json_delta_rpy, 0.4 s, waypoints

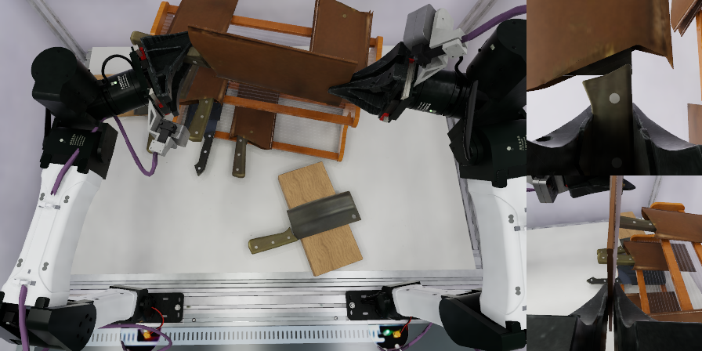R 330 -103 467, 28 96 -5, 96 -28 7, 5. L 414 120 447, 36 -93 4, 9 -1 -100, 29. Camera 56 15 885, 31 -2 -95, -1 -100 1

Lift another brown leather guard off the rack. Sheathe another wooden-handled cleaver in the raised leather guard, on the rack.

{"right": {"position": {"x": 8.1, "y": 16.2, "z": -1.6}, "rotation": {"roll": 0.3, "pitch": 0.4, "yaw": 0.1}, "grip": 0.00}, "left": {"position": {"x": -6.5, "y": -16.1, "z": -5.2}, "rotation": {"roll": 0.4, "pitch": -0.1, "yaw": 0.7}, "grip": 0.00}}
